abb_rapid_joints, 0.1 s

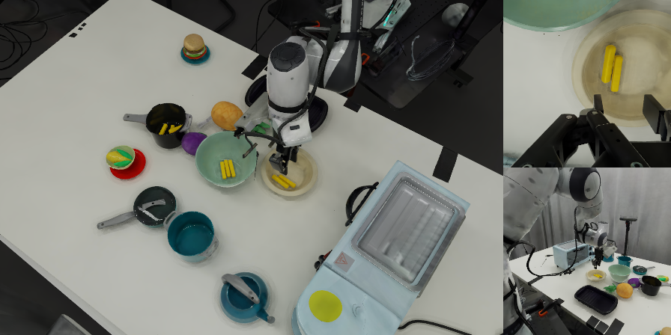R joints -7 39 26 -111 -14 152 -80, 604 230 98, 6 19 -98, -97 -24 -10, 45. Camera 995 513 981, -31 -34 -89, -74 67 1
MoveAbsJ [-7.2,39.3,26.2,-110.8,-14.0,152.3,-79.7], vmax, fine, tool0;
g_MoveTo 45.1;

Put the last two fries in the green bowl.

MoveAbsJ [-7.3,40.6,26.3,-109.3,-13.9,152.2,-79.9], vmax, fine, tool0;
g_MoveTo 45.0;
